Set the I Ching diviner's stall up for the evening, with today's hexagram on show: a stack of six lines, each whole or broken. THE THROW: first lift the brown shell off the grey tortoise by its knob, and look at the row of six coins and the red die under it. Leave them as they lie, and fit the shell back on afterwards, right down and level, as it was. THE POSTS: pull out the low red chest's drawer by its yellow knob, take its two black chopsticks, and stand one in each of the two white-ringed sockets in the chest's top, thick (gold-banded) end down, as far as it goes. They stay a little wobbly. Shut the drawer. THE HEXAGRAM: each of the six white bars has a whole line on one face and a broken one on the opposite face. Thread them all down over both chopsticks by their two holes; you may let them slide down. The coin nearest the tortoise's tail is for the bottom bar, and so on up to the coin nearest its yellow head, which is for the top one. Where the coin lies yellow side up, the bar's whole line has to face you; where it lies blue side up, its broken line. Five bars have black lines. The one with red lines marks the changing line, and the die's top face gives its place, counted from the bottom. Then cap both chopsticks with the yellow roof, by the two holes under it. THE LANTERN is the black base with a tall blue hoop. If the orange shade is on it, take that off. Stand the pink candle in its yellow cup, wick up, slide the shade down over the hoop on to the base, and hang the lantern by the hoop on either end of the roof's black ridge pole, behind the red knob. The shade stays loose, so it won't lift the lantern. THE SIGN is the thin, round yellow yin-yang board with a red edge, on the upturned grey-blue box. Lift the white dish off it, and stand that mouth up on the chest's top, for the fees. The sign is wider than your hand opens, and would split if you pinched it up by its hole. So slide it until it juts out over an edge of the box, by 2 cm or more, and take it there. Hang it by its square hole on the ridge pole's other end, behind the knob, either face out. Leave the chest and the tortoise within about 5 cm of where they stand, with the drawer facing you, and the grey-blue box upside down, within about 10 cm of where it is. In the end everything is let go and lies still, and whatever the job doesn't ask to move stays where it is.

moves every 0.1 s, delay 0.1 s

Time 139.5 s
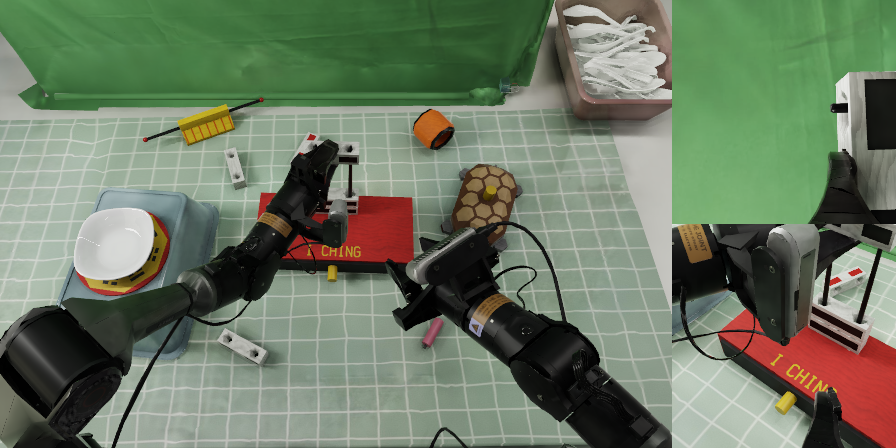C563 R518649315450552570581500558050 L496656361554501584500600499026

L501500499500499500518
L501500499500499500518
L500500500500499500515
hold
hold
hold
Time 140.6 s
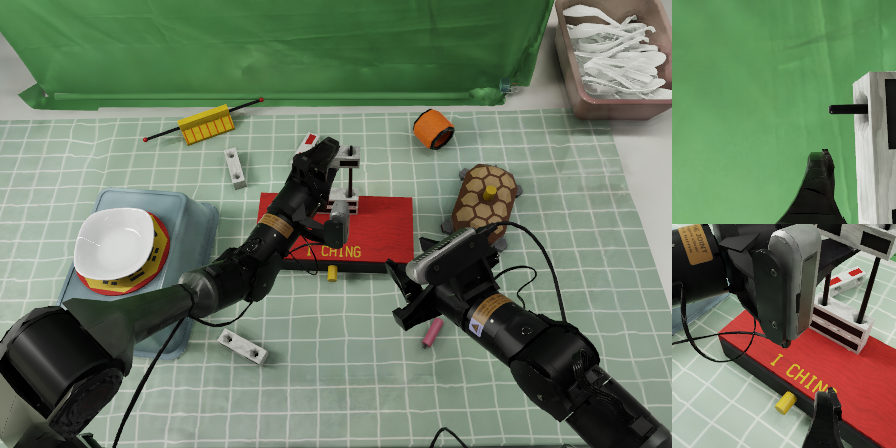C563 R518649315450552570581500558050 L496657360553501585500600499042

L486483477499501493500
L491469484499501487500
L499456497497502480500
L503450506495503477500
L506450514493504475500
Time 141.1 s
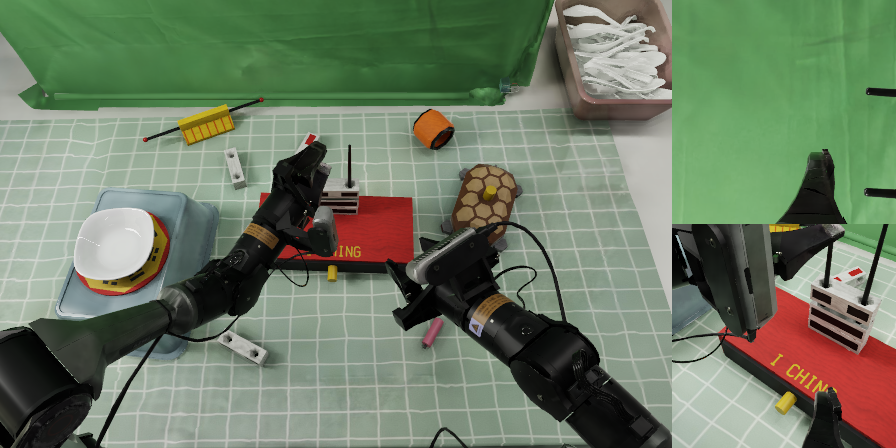C563 R518649315450552570581500558050 L493647356554495584517599495042

L507452518492504475500
L506458521491504476500
L506463522489504477500
L507472525487504478505
L507480527486505479505
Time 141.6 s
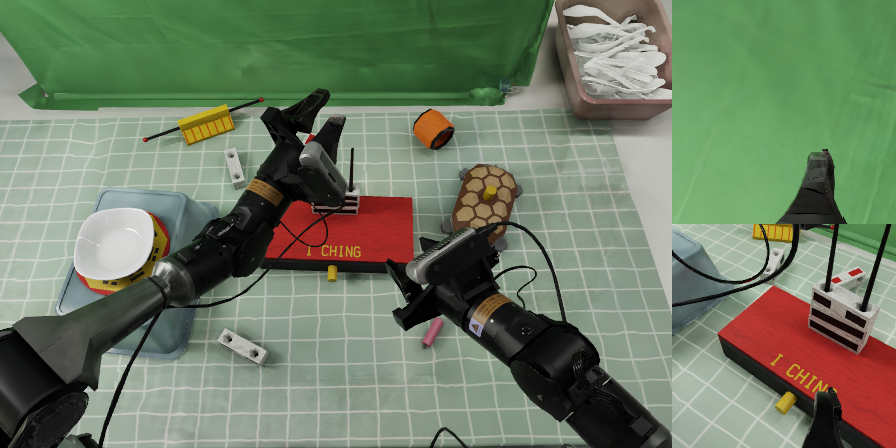C563 R518649315450552570581500558050 L497628364554486583549586483044

L507487528485504480500
L506491529484504481500
L506496531482504481500
L505499533481503481500
L503507537481502484500
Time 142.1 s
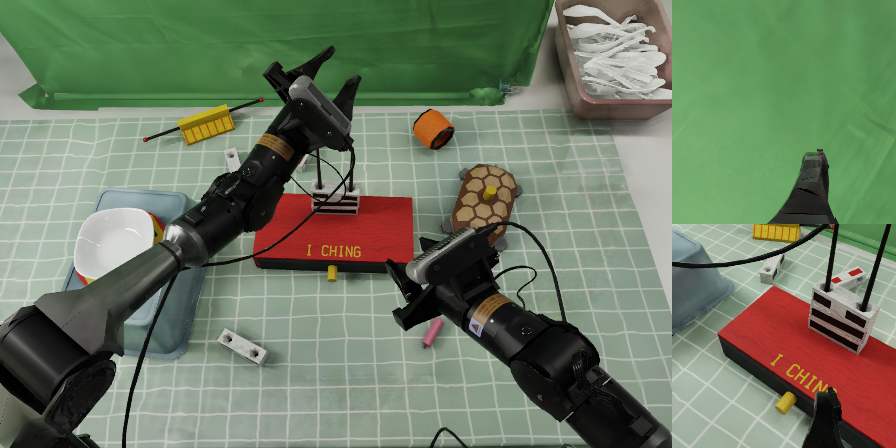C563 R518649315450552570581500558050 L500624378554489584570560463046

L502514540480501486500
L500514529485500491500
L498520527486499496505
L497524529487499499505
L496527531486498499500
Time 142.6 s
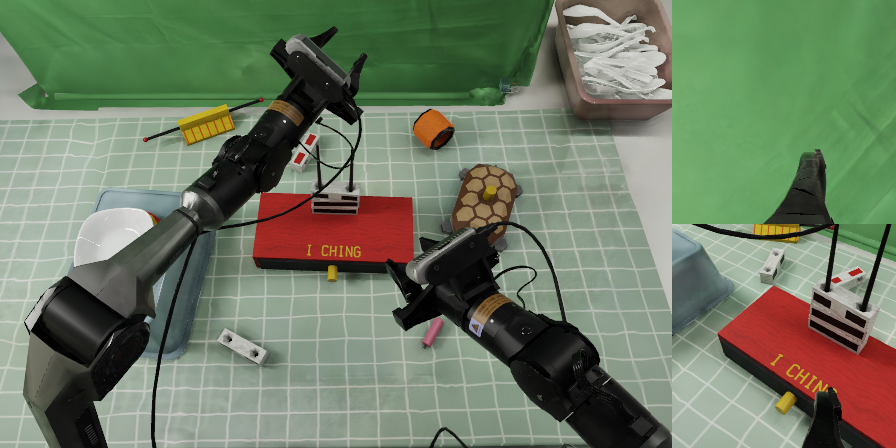C563 R518649315450552570581500558050 L502631390553500585576544452050

L493534530486498502500
L491538527486497505500
L490540525486498506500
L491529517490498505500
L490529513490499504500
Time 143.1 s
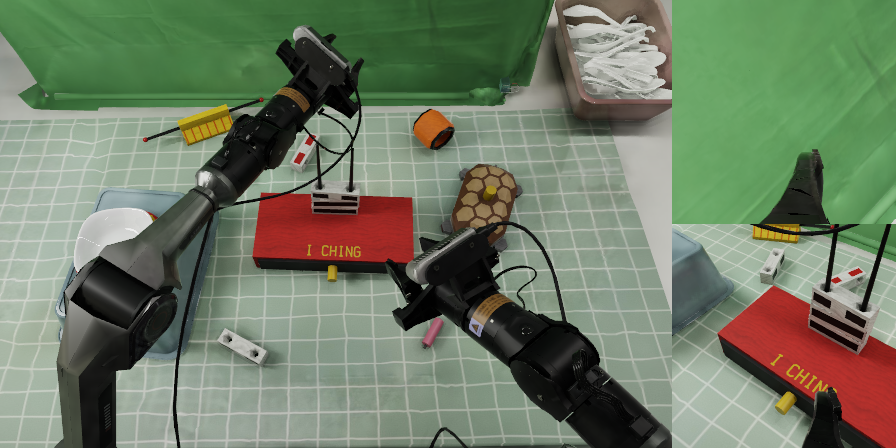C563 R518649315450552570581500558050 L500646400549518585576540448050

L489533511489499504500
L487538511487498505500
L489531509489499504500
L488532505488498503500
L486534503487497503500
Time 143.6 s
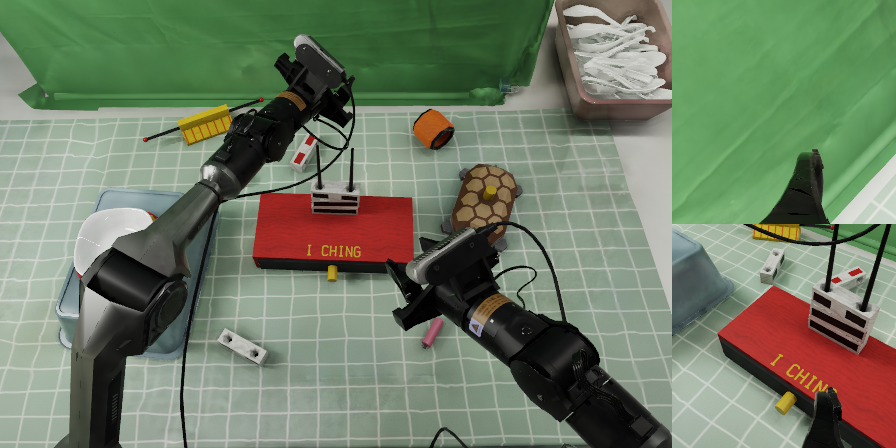C563 R518649315450552570581500558050 L497659403547531583574537444050

L484539502485496502500
L482543500483495502500
L480544498482494501500
L481539496483494500500
L480538493483493499500
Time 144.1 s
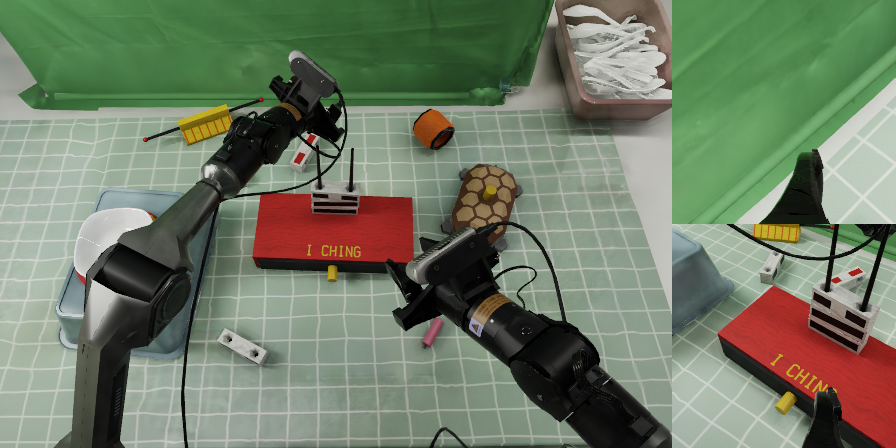C563 R518649315450552570581500558050 L491675402541550576578524442050

L479541490482492498500
L481537490483492499500
L480538488483491499500
L480535487483491499500
L480533487484491499500
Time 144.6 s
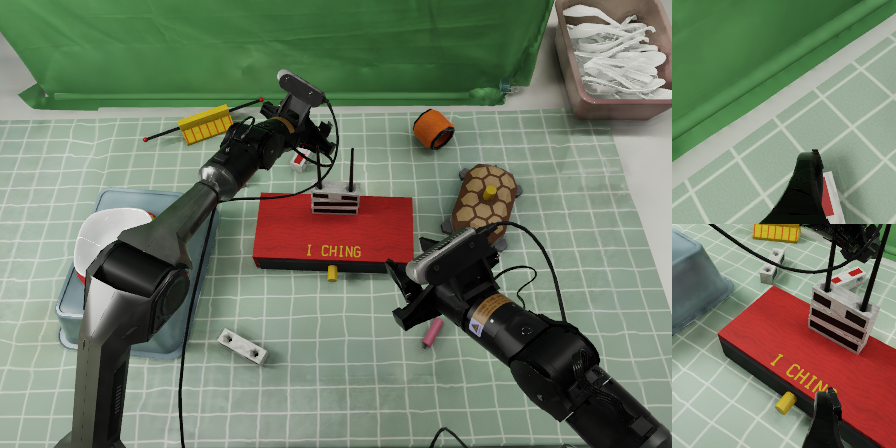C563 R518649315450552570581500558050 L486688398536563569584511447050

L484523490489494500500
L485519491491495500500
L486517491492495500500
L486516491492495500500
L487513492492495500500
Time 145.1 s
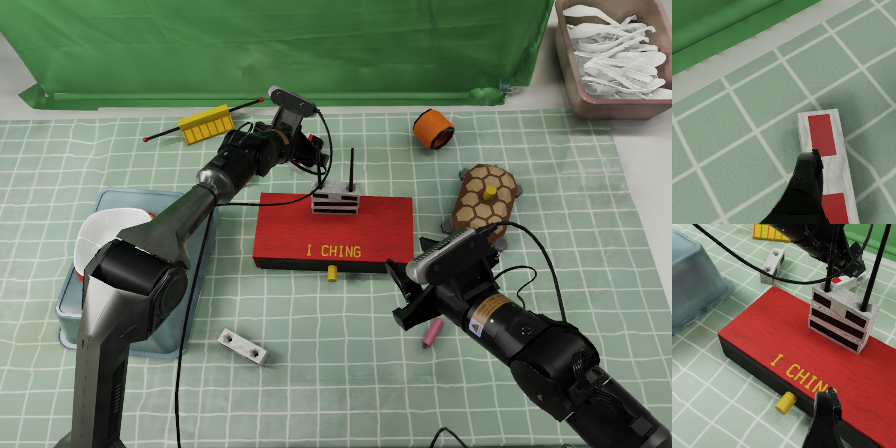C563 R518649315450552570581500558050 L482696395532570563587504452050

L488509494493496501500
L489508494494496501500
L489508494495496501500
L489509495495497501500
L489509494495497501500
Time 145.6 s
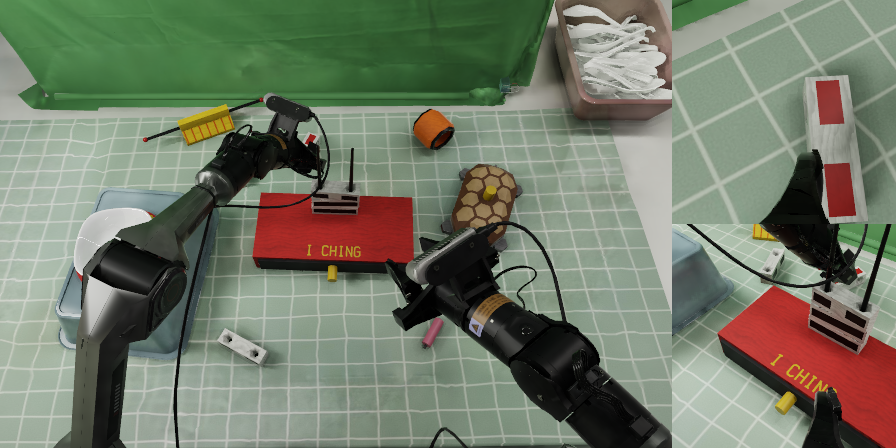C563 R518649315450552570581500558050 L480699393530574560589501455050

L491506496496498501500
L492504497497498501500
L493502497497498501500
L493502498497499501500
L494502498
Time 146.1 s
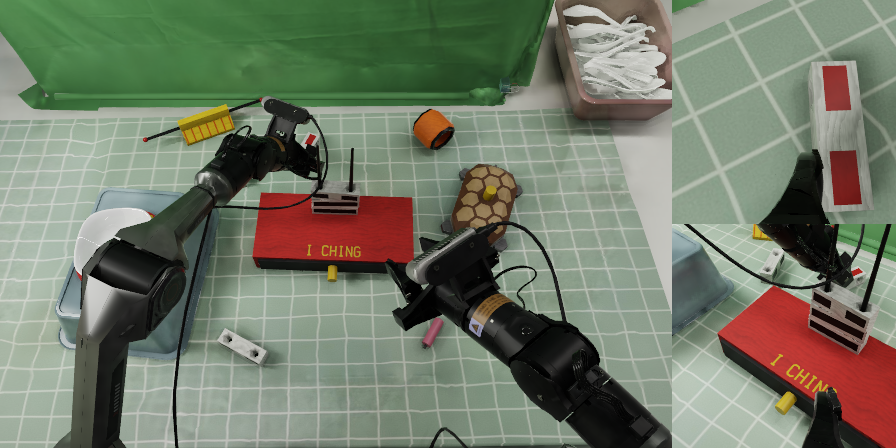C563 R518649315450552570581500558050 L479700392529575559590499457050

L494501498
L495500499
L497499500
L499498500
hold
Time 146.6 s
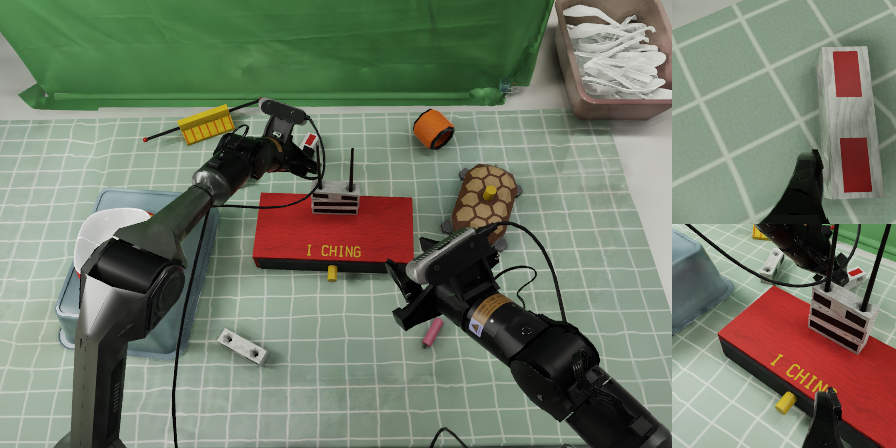C563 R518649315450552570581500558050 L477701392528577557590499457050

L500498501
L500498501
L500498501
L500498501
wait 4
L503506506501500500500
L505511511
L505514512
L505518511
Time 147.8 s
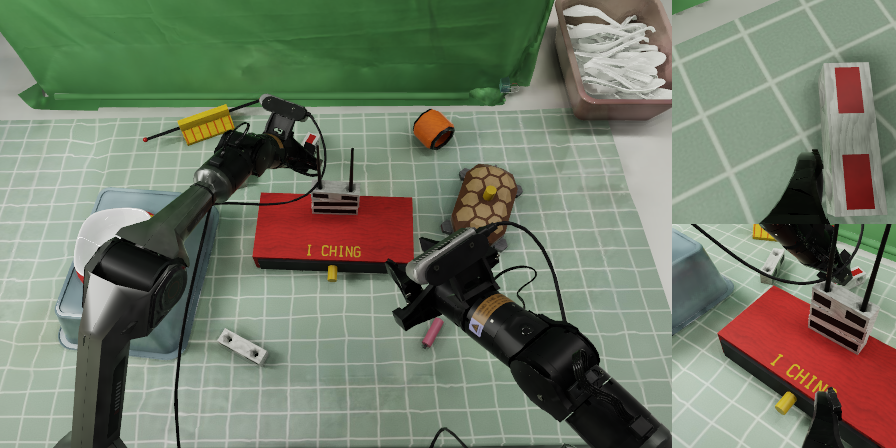C563 R518649315450552570581500558050 L479702395528576559590500457050

L504518508500499501500
L503516507
L503514506
L503511505
L503510504
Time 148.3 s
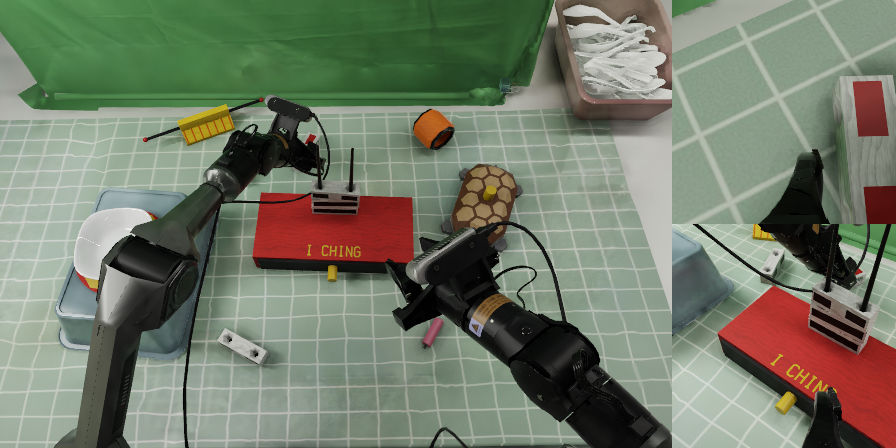C563 R518649315450552570581500558050 L479706399527575560591501458050

L503512503
L503513503
L503512502
L502509500
L501507499
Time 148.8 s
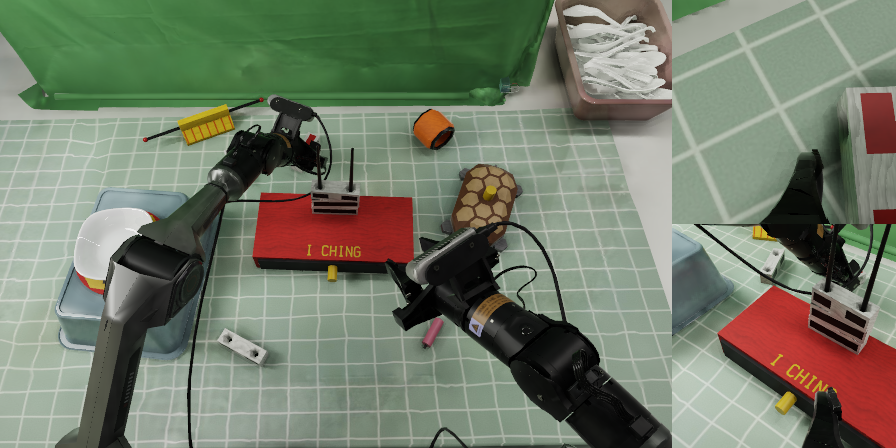C563 R518649315450552570581500558050 L480708400527575560591501458050

L501506498
L501506499
L501506499499500500460
L501506498499500500460
L501504499499500500463
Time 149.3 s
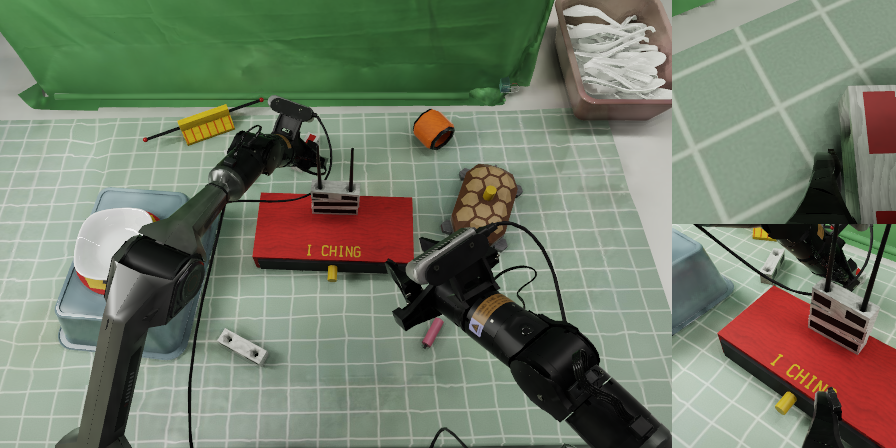C563 R518649315450552570581500558050 L480708400527575560591501458026

L501503499499500500475
L501503499499500500475
L501503499499500500475
L501503499
L501503499
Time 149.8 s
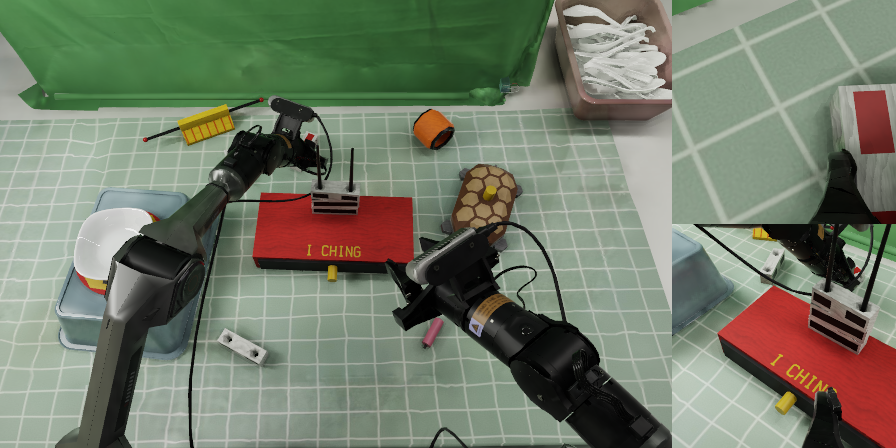C563 R518649315450552570581500558050 L480708400527575560591501458026

L501502498
L500502498
L500502498
L500502499
L500502499
L500502499
L500502499
L500502499
L500502499
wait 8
R485504497502496501513 L499493498
R471508494503492502513 L498486497
R461512492503489503507 L497479496499500499490
R469512494502492502500 L497478497
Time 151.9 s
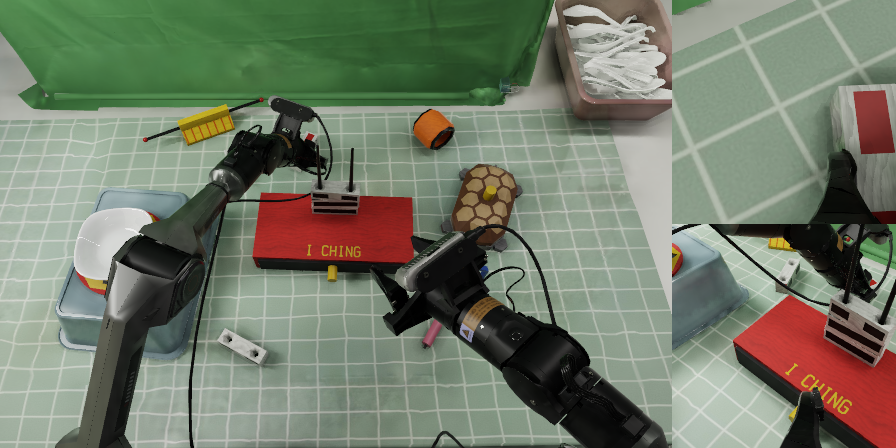C563 R511650314444548568577500564063 L480708399527577558591500458026

R469513491502491502513 L495474497500499498490
R467514487503490504513 L492470499501498496490
R462516484504488505507 L489466499501498495490
R472513488503491504500 L492466502503498495490
R475512484503490505514 L488464500503497495490
